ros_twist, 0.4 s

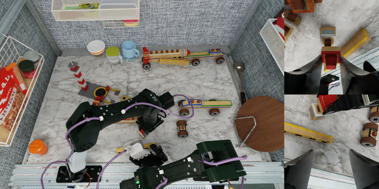R 83 -27 79, 89 2 -46, 28 -82 50, 69. L 175 9 74, 2 -1 -100, -77 -63 -1, 31. Camera -117 3 859, 54 1 -84, -1 -100 -2

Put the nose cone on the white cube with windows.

right_twist: {linear: {x: 0.000, y: 0.000, z: 0.000}, angular: {x: 0.00, y: 0.00, z: 0.00}}
right_gripper: {position: 0.070}
left_twist: {linear: {x: 0.000, y: 0.000, z: 0.000}, angular: {x: 0.00, y: 0.00, z: 0.00}}
left_gripper: {position: 0.000}
